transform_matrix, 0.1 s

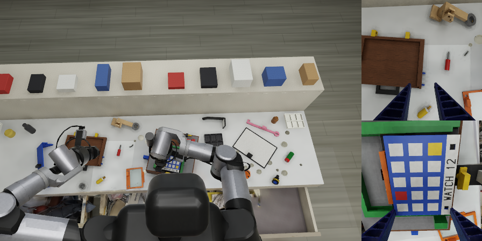R 351 47 96, 0 -1 -100, -97 23 0, 80. L 393 379 194, 51 -1 -86, -1 -100 0, 37. Camera -1 -26 1341, 42 -2 -91, -4 -100 1
right matrix: -0.227 -0.974 -0.003 0.351 -0.974 0.227 -0.008 0.047 0.009 0.001 -1.000 0.096; gripper: 0.080
left matrix: 0.858 -0.012 0.514 0.393 -0.010 -1.000 -0.007 0.379 0.514 0.001 -0.858 0.194; gripper: 0.037

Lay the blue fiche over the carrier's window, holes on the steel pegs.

right matrix: -0.226 -0.974 -0.003 0.350 -0.974 0.226 -0.008 0.047 0.009 0.001 -1.000 0.094; gripper: 0.039
left matrix: 0.858 -0.013 0.514 0.392 -0.011 -1.000 -0.007 0.379 0.514 0.001 -0.858 0.194
